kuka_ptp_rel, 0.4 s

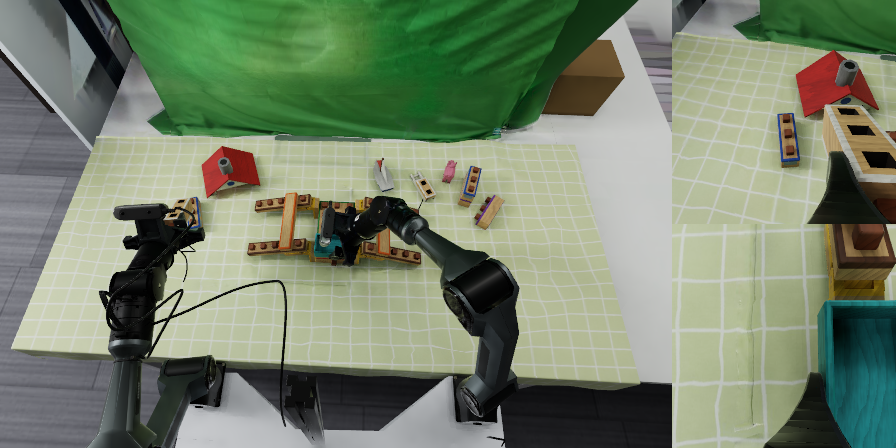R joints 34 112 -78 35 47 -78, 316 22 79, 0 49 -87, 100 0 1, 52. L joints 7 48 -44 2 33 -2, 274 343 260, 82 13 -55, 17 -99 2, 31. Camera -83 -6 977, 45 3 -89, 5 -100 0

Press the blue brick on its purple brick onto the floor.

R: PTP_REL {A1 -0.52, A2 -1.50, A3 -1.50, A4 -1.71, A5 2.88, A6 2.19}
R: GRIP(66.2)
L: GRIP(0.0)
